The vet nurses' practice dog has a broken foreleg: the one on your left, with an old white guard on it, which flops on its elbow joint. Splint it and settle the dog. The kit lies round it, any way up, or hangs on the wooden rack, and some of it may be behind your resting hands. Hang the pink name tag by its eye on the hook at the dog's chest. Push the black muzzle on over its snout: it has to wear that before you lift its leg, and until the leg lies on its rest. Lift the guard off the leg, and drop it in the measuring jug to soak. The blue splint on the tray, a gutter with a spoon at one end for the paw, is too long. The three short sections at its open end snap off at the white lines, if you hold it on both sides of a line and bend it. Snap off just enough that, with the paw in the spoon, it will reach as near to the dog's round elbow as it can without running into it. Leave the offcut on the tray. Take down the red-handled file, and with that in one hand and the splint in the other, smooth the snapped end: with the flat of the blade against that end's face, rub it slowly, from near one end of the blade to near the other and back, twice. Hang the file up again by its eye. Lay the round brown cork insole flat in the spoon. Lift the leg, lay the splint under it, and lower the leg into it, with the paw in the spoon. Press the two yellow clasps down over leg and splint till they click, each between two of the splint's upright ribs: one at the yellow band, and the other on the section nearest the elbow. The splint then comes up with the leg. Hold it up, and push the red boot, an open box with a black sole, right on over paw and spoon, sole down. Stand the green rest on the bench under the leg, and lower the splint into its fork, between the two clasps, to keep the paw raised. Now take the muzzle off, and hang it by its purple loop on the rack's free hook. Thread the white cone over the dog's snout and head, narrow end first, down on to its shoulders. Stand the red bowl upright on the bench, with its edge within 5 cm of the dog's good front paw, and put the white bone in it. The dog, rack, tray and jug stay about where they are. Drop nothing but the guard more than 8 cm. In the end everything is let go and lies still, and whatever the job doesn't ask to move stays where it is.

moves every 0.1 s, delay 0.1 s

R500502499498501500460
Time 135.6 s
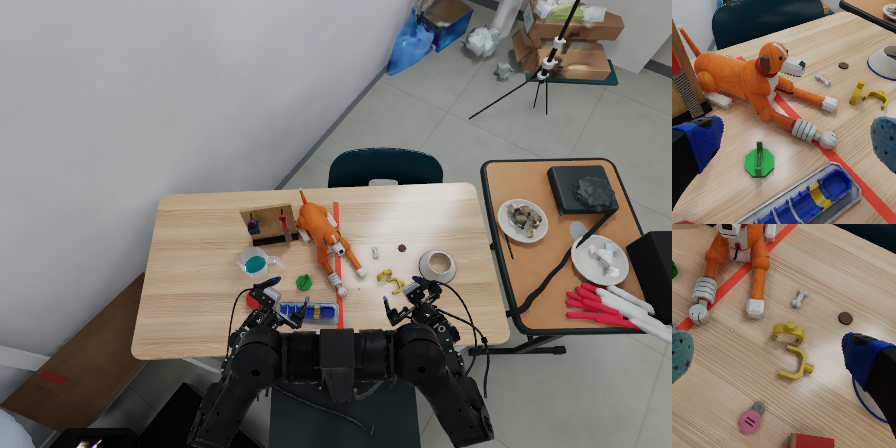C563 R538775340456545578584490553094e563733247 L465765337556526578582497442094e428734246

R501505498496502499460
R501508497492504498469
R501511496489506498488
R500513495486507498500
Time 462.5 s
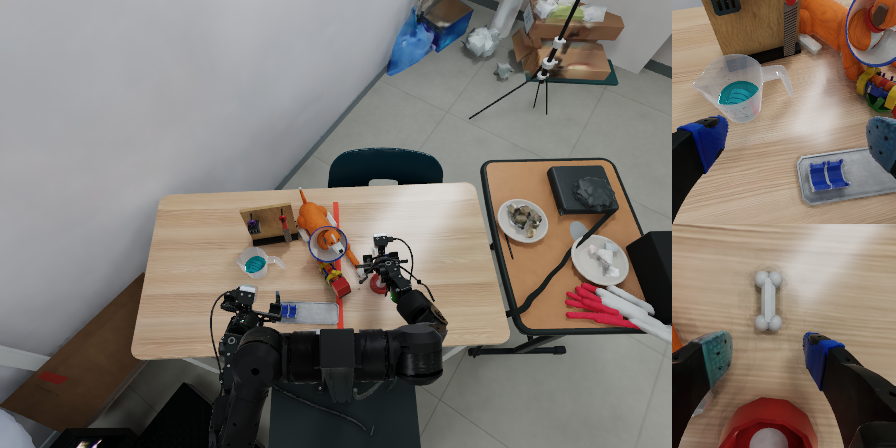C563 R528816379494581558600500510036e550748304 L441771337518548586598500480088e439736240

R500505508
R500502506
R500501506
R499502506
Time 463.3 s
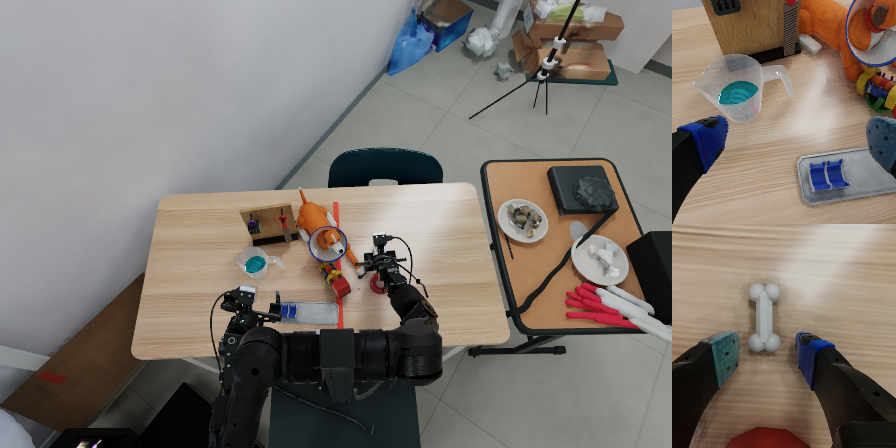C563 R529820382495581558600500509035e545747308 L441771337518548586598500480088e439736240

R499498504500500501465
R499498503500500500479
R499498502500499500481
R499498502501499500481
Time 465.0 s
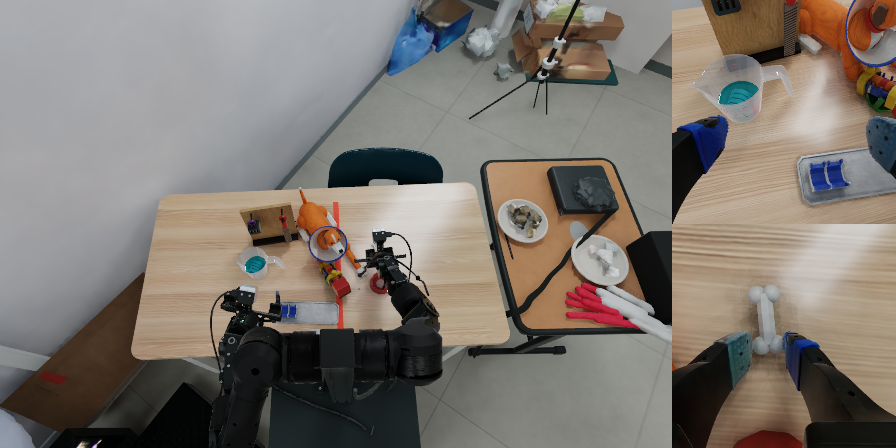C563 R528815383494582558600500509020e547746308 L441771337518548586598500480088e439736240

R501483489493498499490
R502487483489497498490
R502490478485497498490
R502492475483496497490
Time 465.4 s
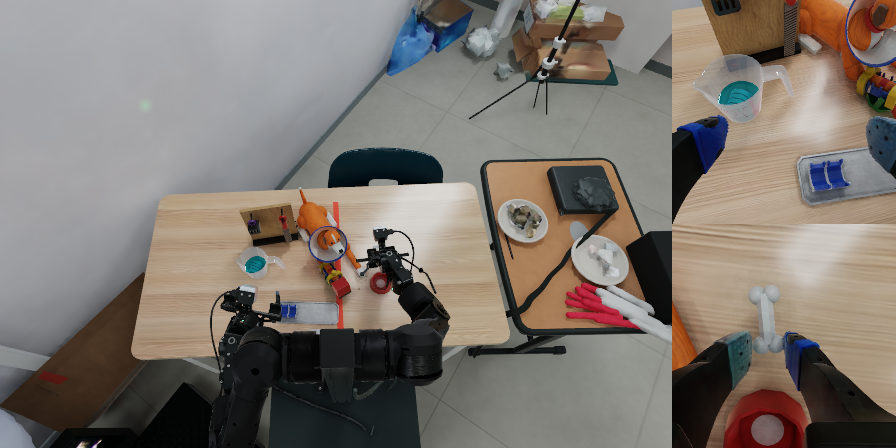C563 R529810376494590543599500513020e553745307 L441771337518548586598500480088e439736240

R503490478484496497490
R503491476483496497490
R503492476483496497490
R502495486490497498490
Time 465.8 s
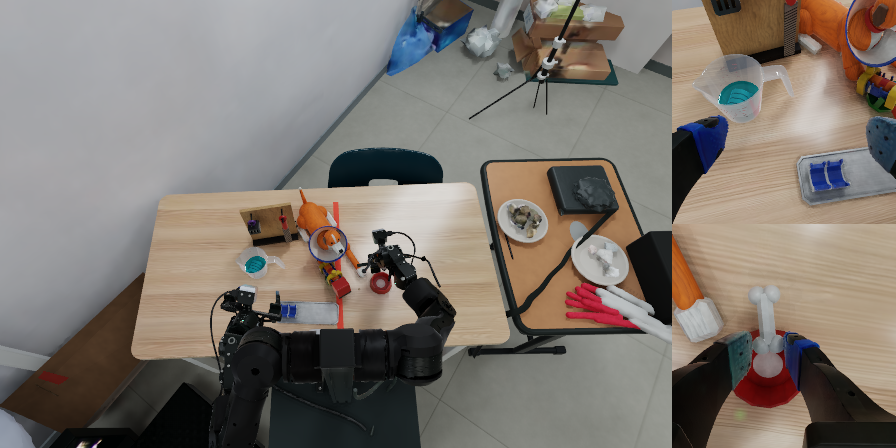C563 R530807366497598520598499518020e555742309 L441771337518548586598500480088e439736240

R501495488491497498490
R502496484489497498490
R502495486490498498490
R502497491494499498490
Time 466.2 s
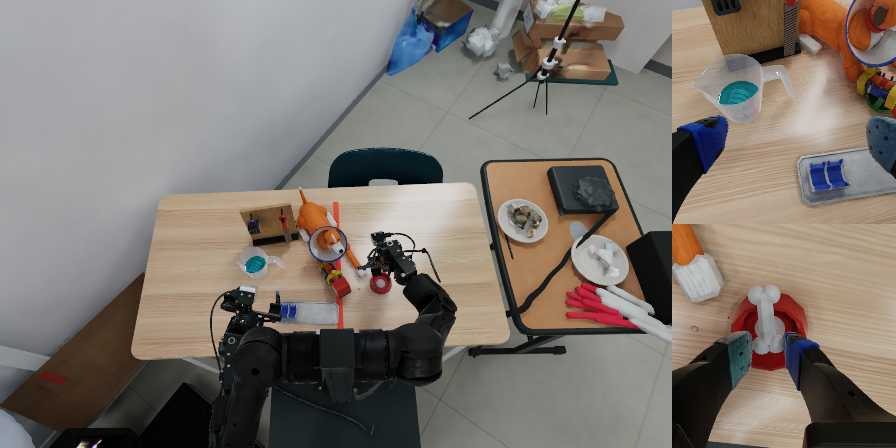C563 R530806361499600507598500522020e556741311 L441771337518548586598500480088e439736240

R502498492494499499490
R502498491494498499490
R502497492494498499490
R502498491494499499490
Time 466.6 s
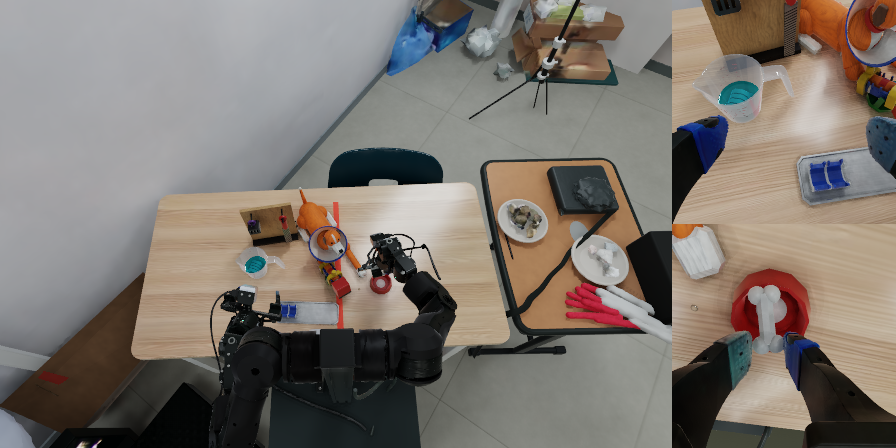C563 R530805358500600500597500524020e556740312 L441771337518548586598500480088e439736240

R501498494496499499490
R501499493496499499490e504493505
R502499492495499499490e504492507
R505499496497500498490
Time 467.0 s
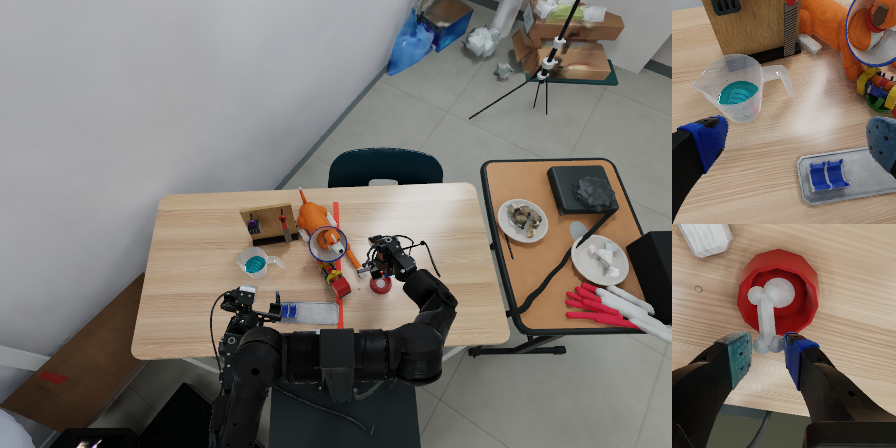C563 R530804355500600494596502527020e556739313 L441771337518548586598500480088e439736240

R504500499
R502500498
R502500498
R501500498
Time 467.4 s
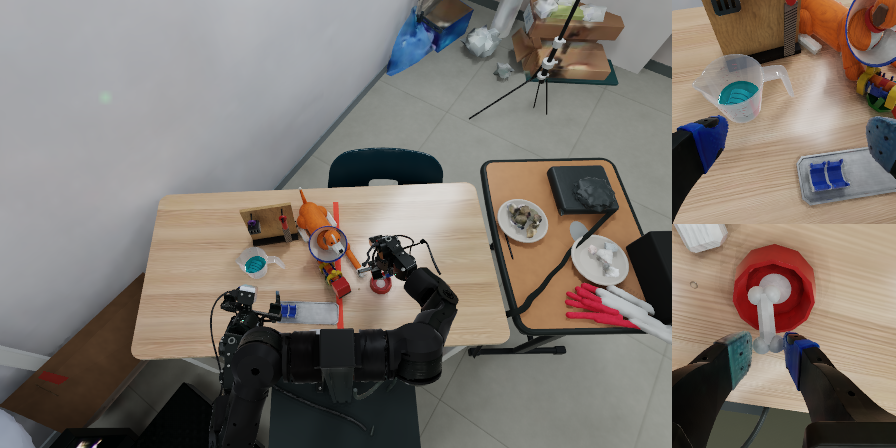C563 R530804356501600494597501526020e556738314 L441771337518548586598500480088e439736240

R502500498
hold
hold
hold
hold
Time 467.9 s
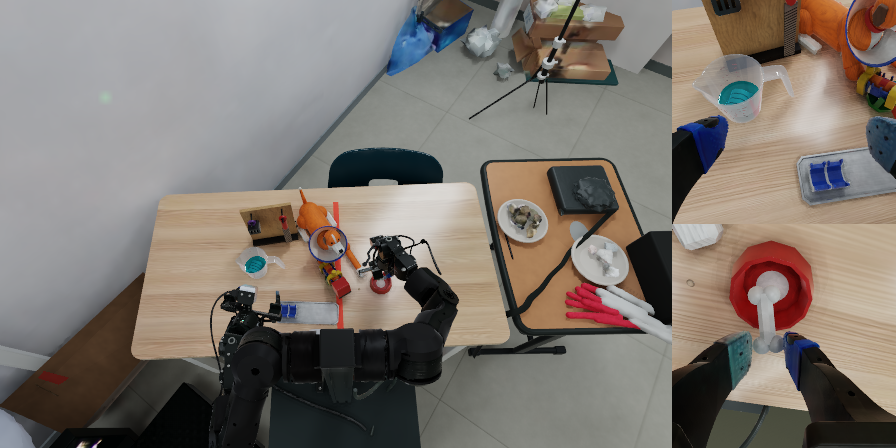C563 R531804355501600493597501525020e556738314 L441771337518548586598500480088e439736240

R500503500499501499490
R500505499498502497490
R499509499498503496490
R498512500498503496490
R500514500497503496490
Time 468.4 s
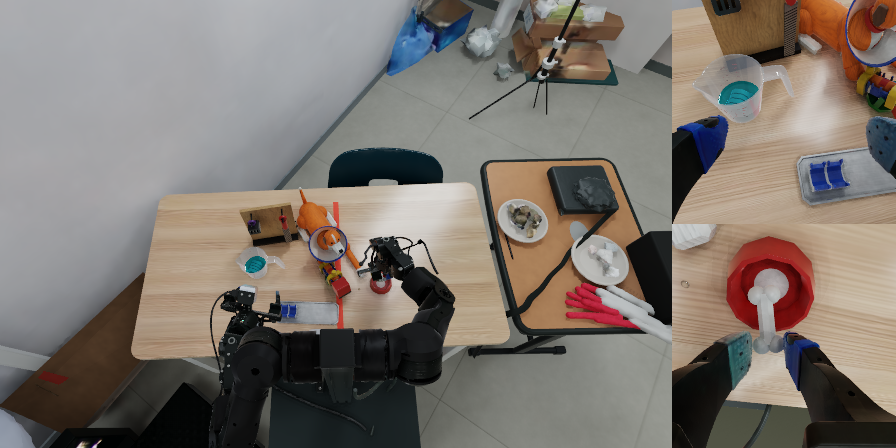C563 R531807354505599489598498522020e554738315 L441771337518548586598500480088e439736240

R500512501498502496490e488497509
R500509501499502497490e491496508
R501507502
R500507502
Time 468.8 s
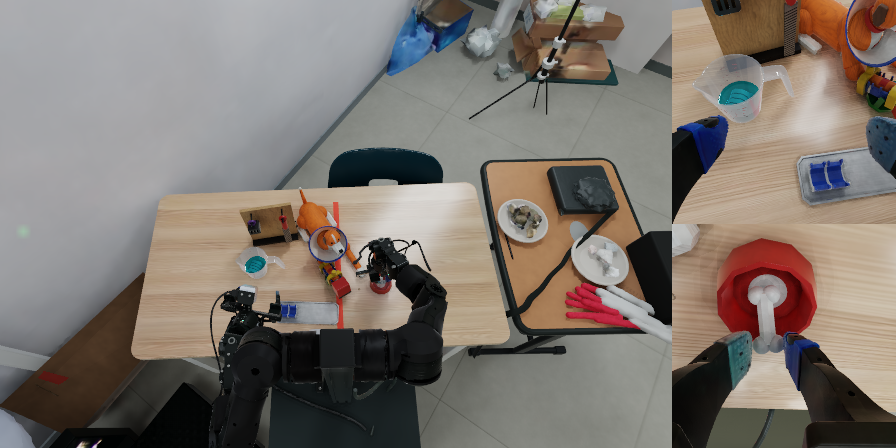C563 R532811354509599487598493519020e550738317 L441771337518548586598500480088e439736240

R499506501
R498506501
R498506500
R498505500500499500514
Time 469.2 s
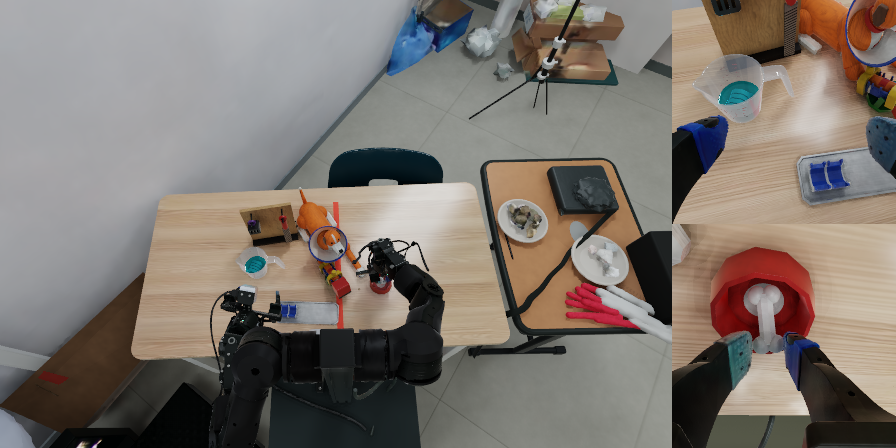C563 R532813355509599487598493518020e549738318 L441771337518548586598500480088e439736240

R498504500500499500508
R498503500500499500506
R499502500
hold
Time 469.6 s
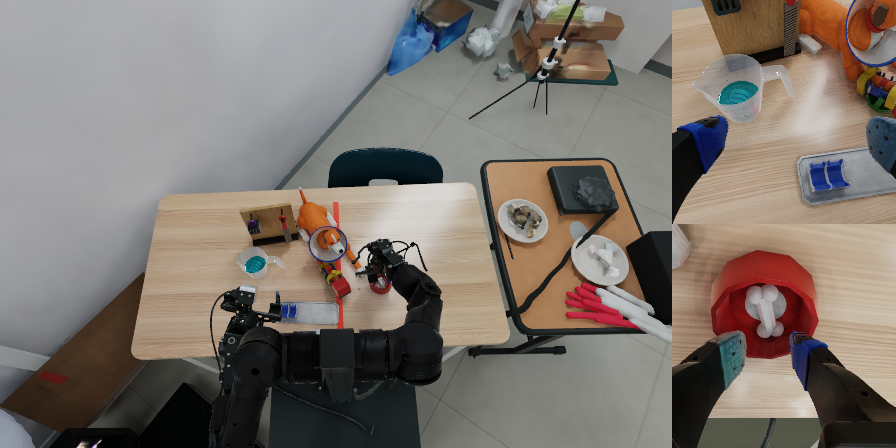C563 R531814354510599487598493518028e548738318 L441771337518548586598500480088e439736240

hold
R498498501
R498494501
R498487502
R498482504
R497479506
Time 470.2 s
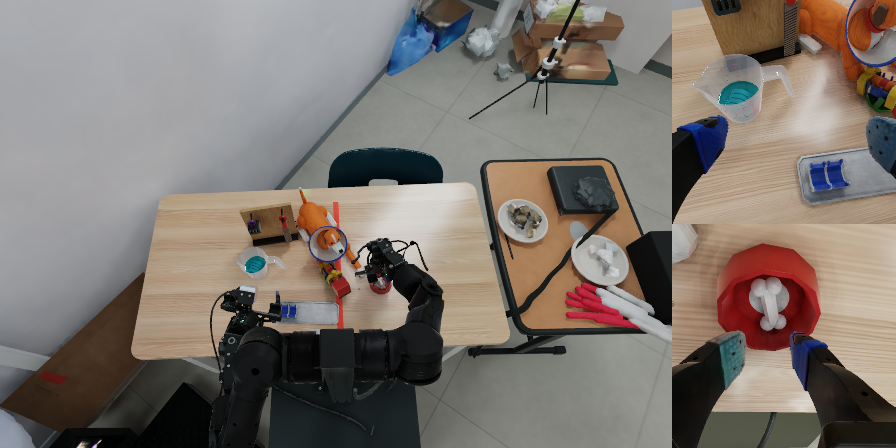C563 R531810355510599486598493519028e549738318 L441771337518548586598500480088e439736240

R497479505
R498483504
R498488504
R498494502
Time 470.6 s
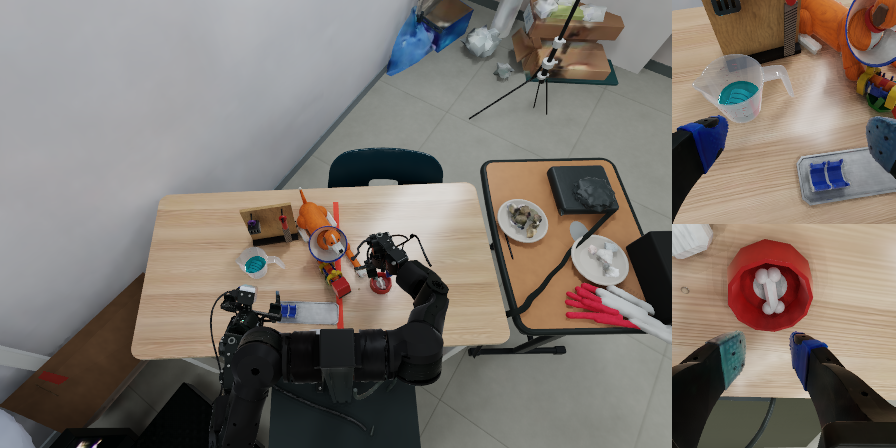C563 R530805356510599486598493519028e551736319 L441771337518548586598500480088e439736240

R499497502e502495503
R500498501e502495503
R501498502
R500499502
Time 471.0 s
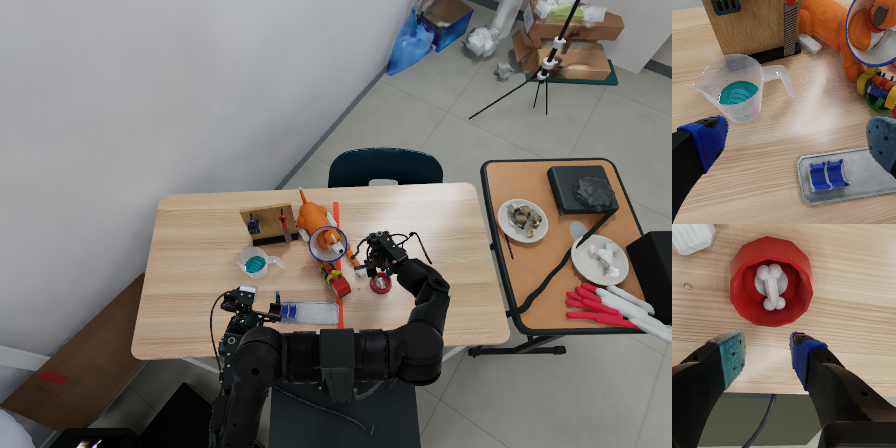C563 R530804355510599486598493519028e552735320 L441771337518548586598500480088e439736240

hold
hold
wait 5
R501498499502500501500
R502496498504500501500
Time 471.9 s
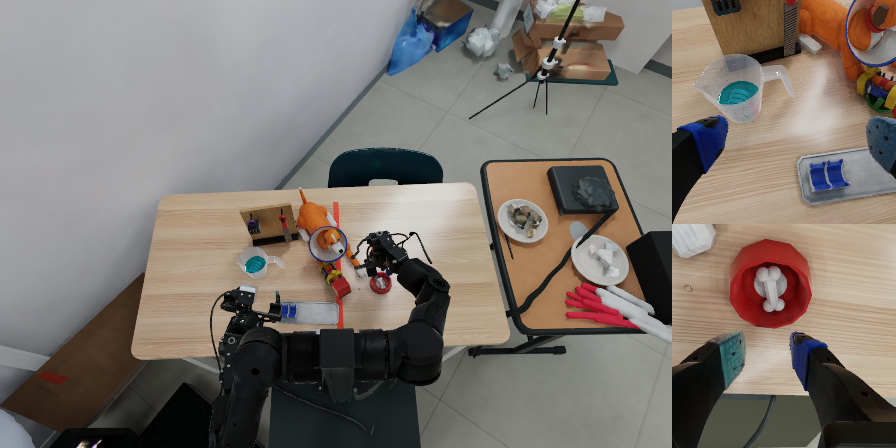C563 R530803356509599488598493519028e554734319 L441771337518548586598500480088e439736240

R505493494508500502500
R506492490511499503500
R509488488515499504500
R509485488517498505500
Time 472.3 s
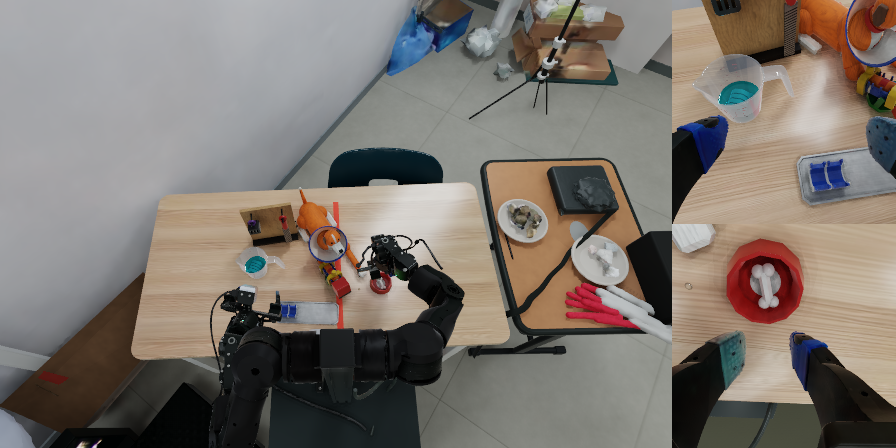C563 R532799355505600504598494518028e563733312 L441771337518548586598500480088e439736240

R509484486517498505500
R508484487518498505500
R509484487518498505500
R510483486518499504500
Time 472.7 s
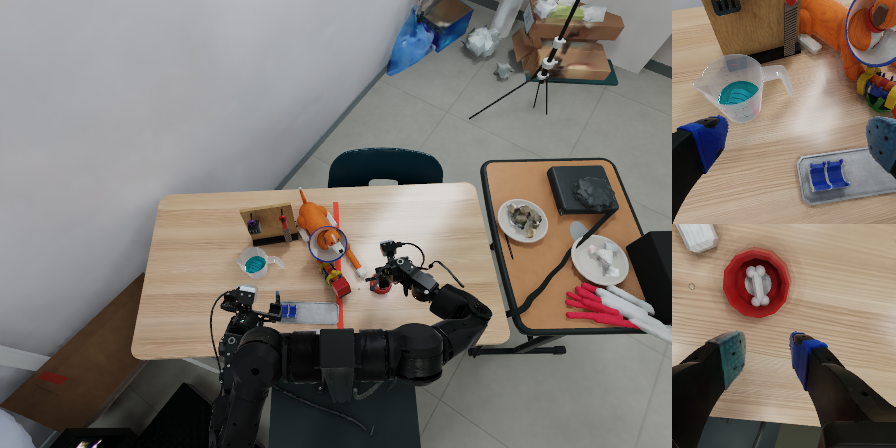C563 R536792351498595531598496519028e575730299 L441771337518548586598500480088e439736240

R510483486518499504500
R508484485517498505500e517484462
R510485485517499505500e514480464
R509484485517499505500
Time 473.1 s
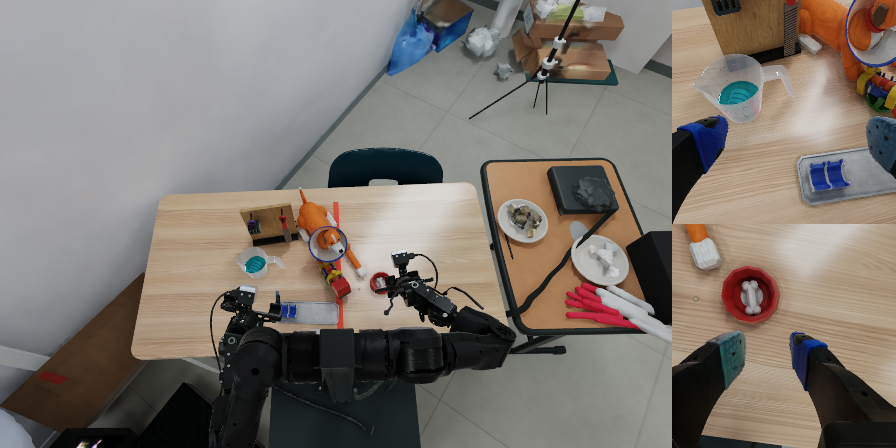C563 R540785348492583556598498518028e583722286 L441771337518548586598500480088e439736240

R510484485516498504500
R509485485516498504500
R510485485517498504500
R509486485516498504500
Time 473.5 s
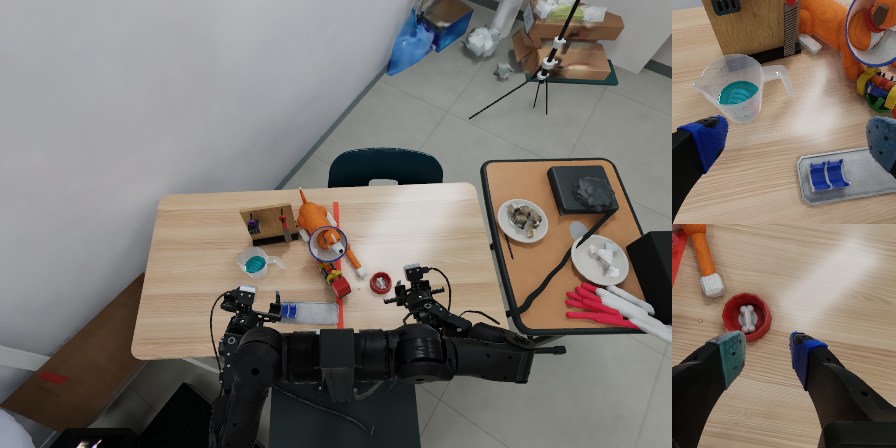C563 R545777344486564576598499519028e587712279 L441771337518548586598500480088e439736240

R508489486514498504500
R507491487512498503500
R507497489507499502500
R506499492504500501500
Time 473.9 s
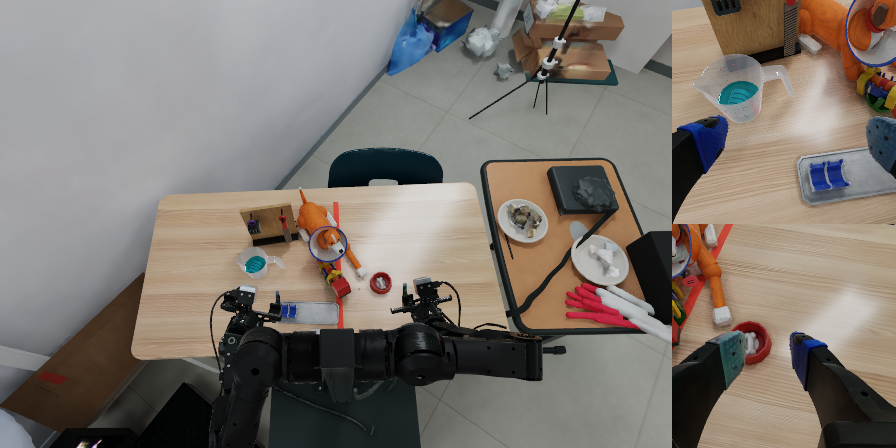C563 R547770341481547586598500521028e588705279 L441771337518548586598500480088e439736240

R503501495
R502503496
R502503498
R501504497
